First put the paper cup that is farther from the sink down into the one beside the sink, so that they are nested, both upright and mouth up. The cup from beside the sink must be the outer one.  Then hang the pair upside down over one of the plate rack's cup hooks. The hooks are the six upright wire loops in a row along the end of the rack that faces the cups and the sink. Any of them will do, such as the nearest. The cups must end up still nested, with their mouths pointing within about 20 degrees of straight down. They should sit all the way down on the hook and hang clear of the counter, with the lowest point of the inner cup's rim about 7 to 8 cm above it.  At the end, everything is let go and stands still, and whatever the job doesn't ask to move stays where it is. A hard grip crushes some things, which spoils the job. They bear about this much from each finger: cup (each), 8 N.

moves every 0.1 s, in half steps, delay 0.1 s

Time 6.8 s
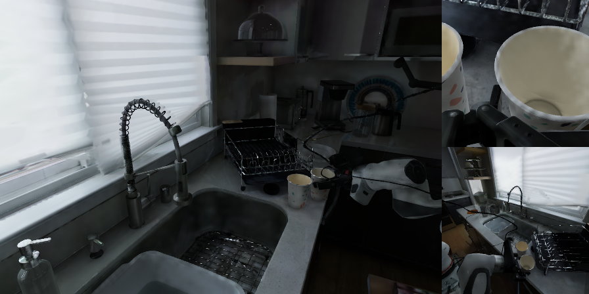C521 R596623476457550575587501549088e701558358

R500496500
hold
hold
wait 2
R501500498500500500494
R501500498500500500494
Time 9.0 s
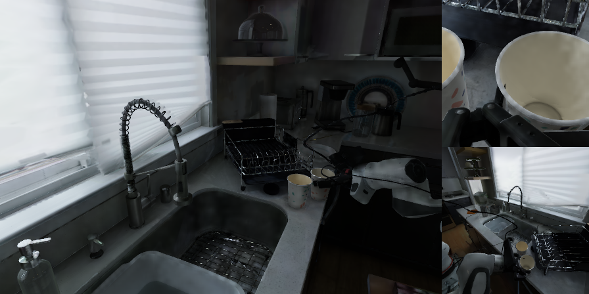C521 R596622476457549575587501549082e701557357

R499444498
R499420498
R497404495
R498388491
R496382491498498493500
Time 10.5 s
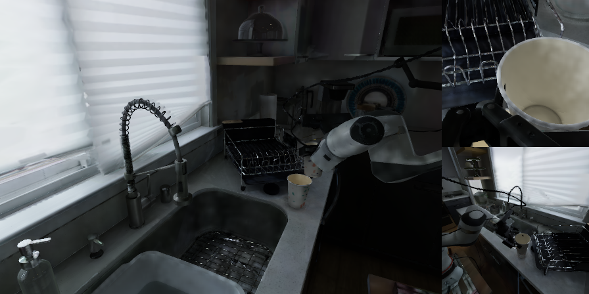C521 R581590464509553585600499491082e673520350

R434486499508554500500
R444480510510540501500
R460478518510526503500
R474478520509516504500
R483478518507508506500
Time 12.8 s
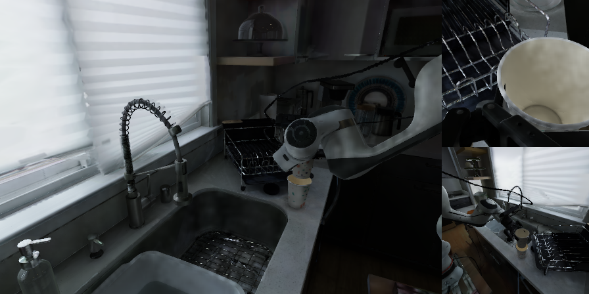C521 R573591464531550581593500464082e646508356

R494586500
R493586502
R493582502
R495570503
R495560503
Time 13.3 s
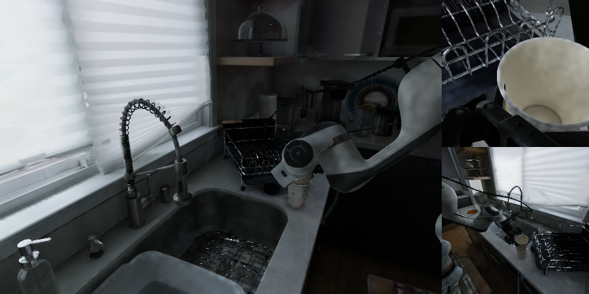C521 R573605464532550580593500463082e637507357

R495544503
R495532503
R496520501502496501507
R498514501499496502507
R496510501499494502505
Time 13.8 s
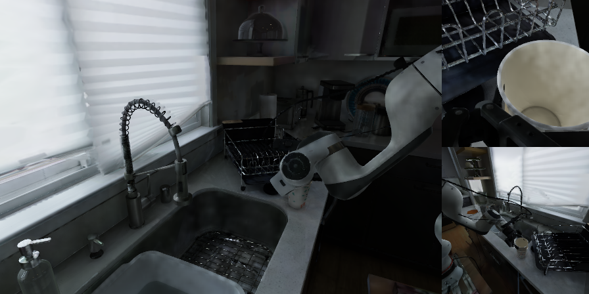C521 R573610464532549581593499463088e630506356

R496508501
R496508501
R496508501
R498508501
R502506499
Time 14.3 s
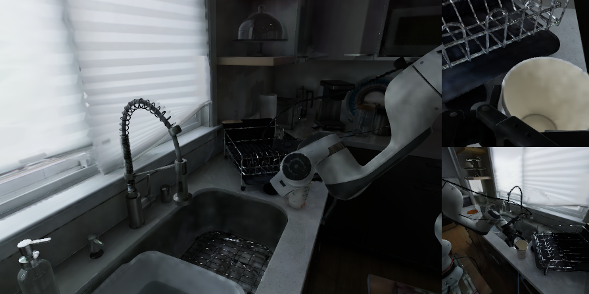C521 R572610464531549582594500465088e630506356

R502506499
R503504497e497498495
hold
hold
R501496498
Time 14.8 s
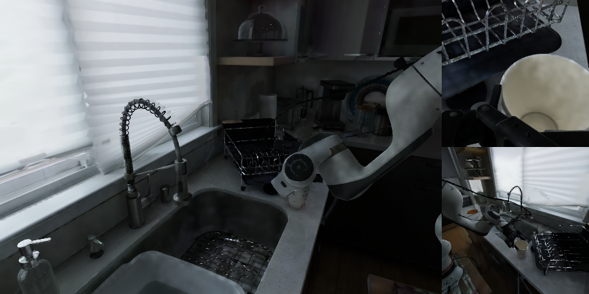C521 R572611464530550581594500466088e630506356

R497496495
R492492481
R488488468
R485480448509502496500
R483474429516504494500
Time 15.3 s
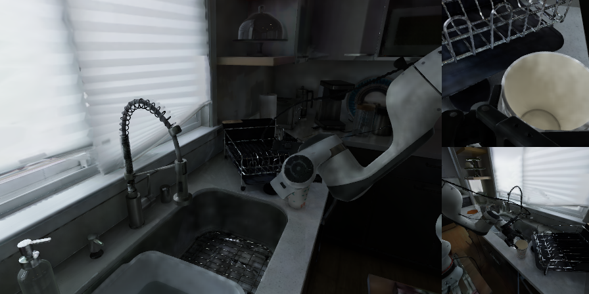C521 R570610461529548583594500467088e629506355

R481472416530504489500
R479472408543504485500
R483476423541504486500
R486482443537502487500
R495486472525502490500
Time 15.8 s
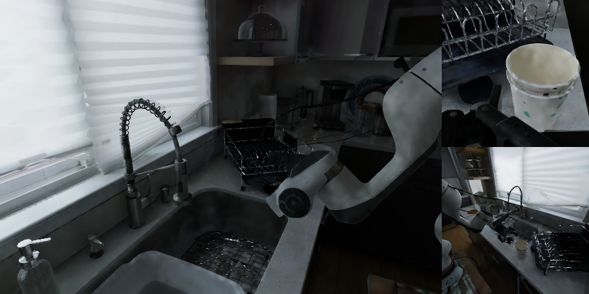C521 R565606447531528591594501467088e625505352

R503488488514504493500
R505488497509504496500
R506488500505504497500
R504486499505504497500
R504488499505504497500
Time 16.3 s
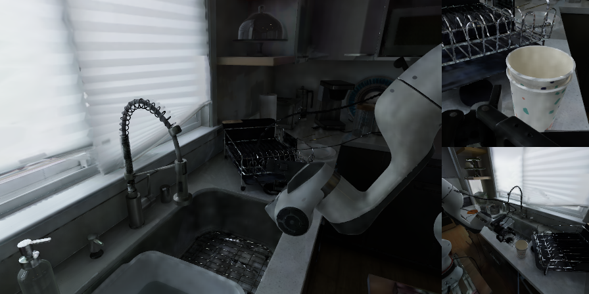C521 R565606446533523592594501466088e621505351

R501490498
R499494498
hold
hold
hold
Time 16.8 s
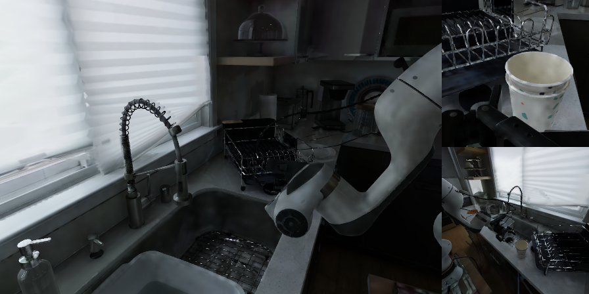C521 R565604445533520592594500466088e620505351

R504502501
R502504499
R502502499
hold
hold
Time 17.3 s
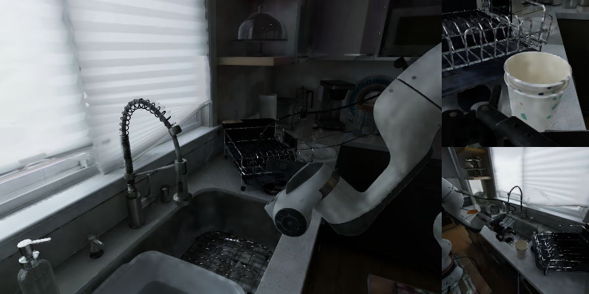C521 R565605445534521592594501465088e619505350

hold
R499510502
R501520504
R502548509
R503574513
R504592524
R506598533
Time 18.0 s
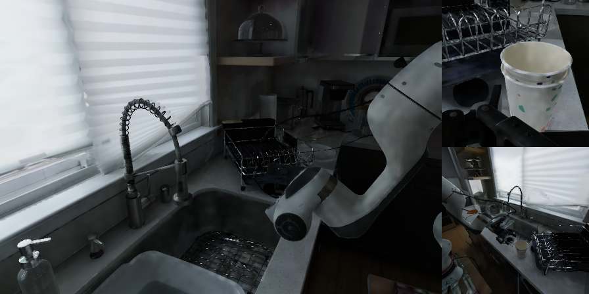C521 R567612446534522591594501465088e612506349

R508584548
R511570561
R515554570
R516542574
R516532572
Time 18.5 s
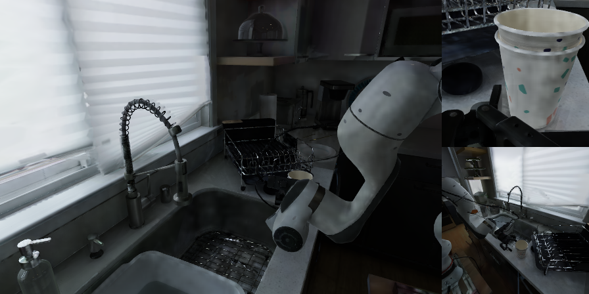C521 R570623455536520591593501463088e595511347

R515528568498494499500
R514526557496494499500
R511524551496494499500
R507522537496494501500
R505520528496492501500
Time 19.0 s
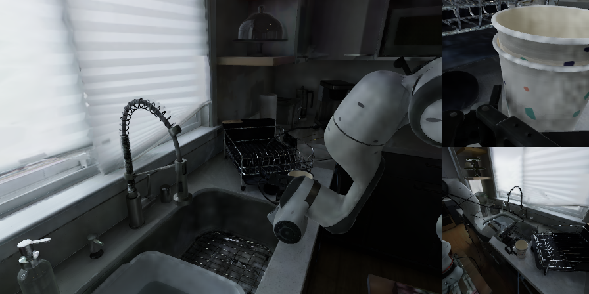C521 R573626464537519591593501462088e588515348

R501518519496492501500
R501516511496494501500
R500516506496494501500
R500516506496494501500
R501516504496494501500
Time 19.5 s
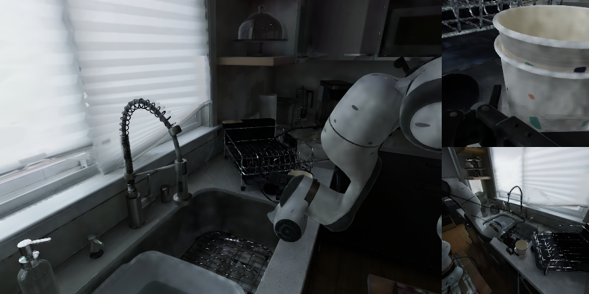C521 R573626466536519591593501463088e586516349

R501514504494494500500
R503512505496496499500
R503508503
R501506498
R499504496
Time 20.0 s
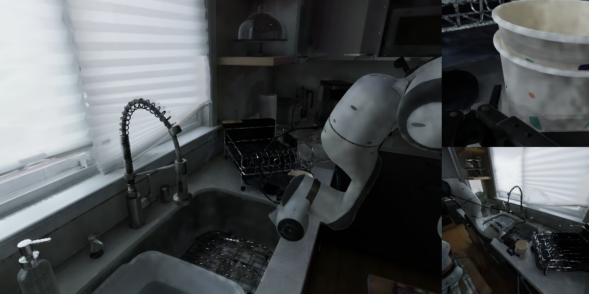C521 R573627467534521592594500465088e586516350

R497502495e507496504
hold
hold
R504494501
R502492501
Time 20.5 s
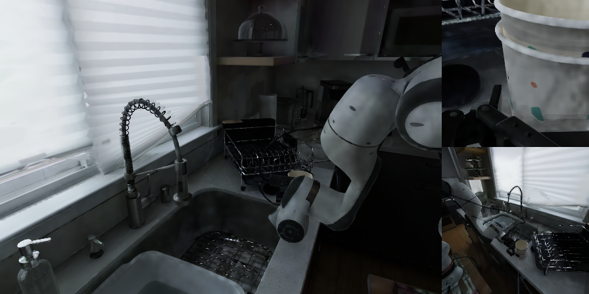C521 R573629467534521592594500465088e586516350

R500492500
R501494498
R501496498
hold
hold
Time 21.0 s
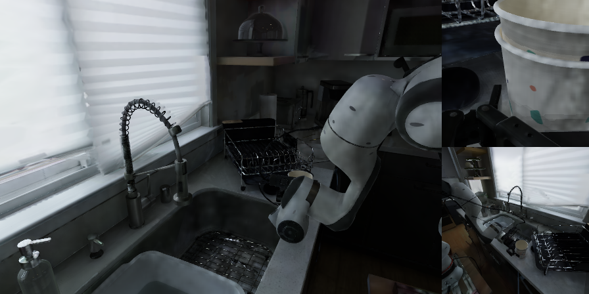C521 R573628467534520592594500465088e586516350

hold
hold
hold
hold
hold
hold
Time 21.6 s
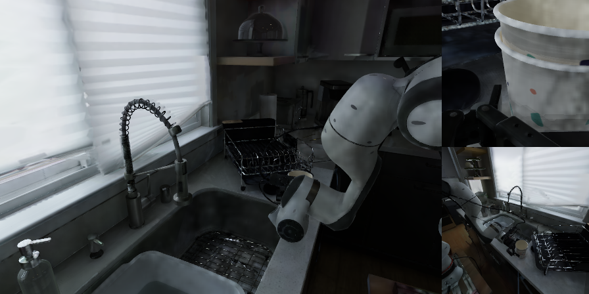C521 R573628467534521592594500465088e587516350

hold
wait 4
R500498500500500500486
R500498500500500500486
R500498500500500500489
hold
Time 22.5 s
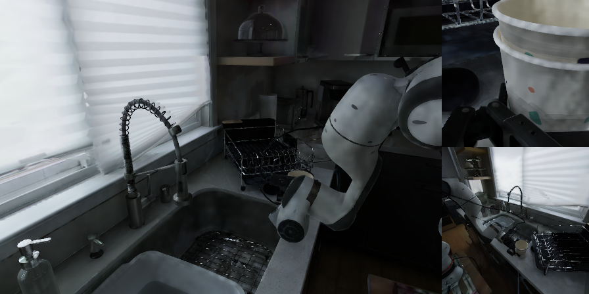C521 R573628467534521592594501465074e587516350

hold
hold
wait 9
R499498502498500499514
R499498502498500499514
R500498500500500500511
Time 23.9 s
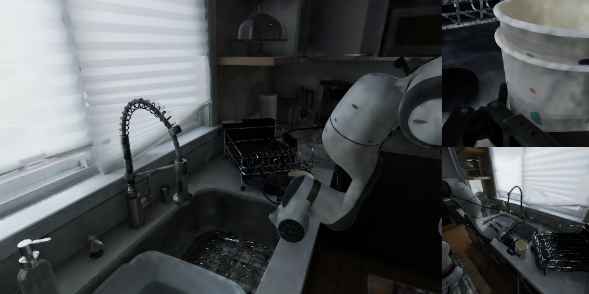C521 R573628467534521592594500465085e587515350

R500498500
hold
R502500501
R502500501500500500486
R500500500500500500486
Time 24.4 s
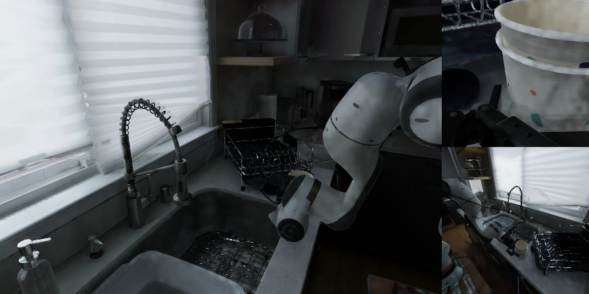C521 R573627467534521592594500465085e588515350

R500500500500500500489
hold
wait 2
R498492499
R498484499
R498460499
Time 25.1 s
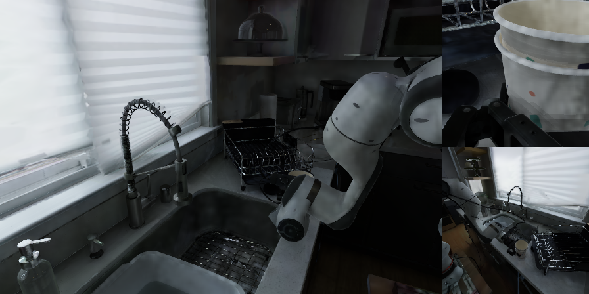C521 R573627467534521592594500465074e590514350

R498440499
R499412496501502504500
R502392494499504510500
R504376491503510521500
R507366489506516533500
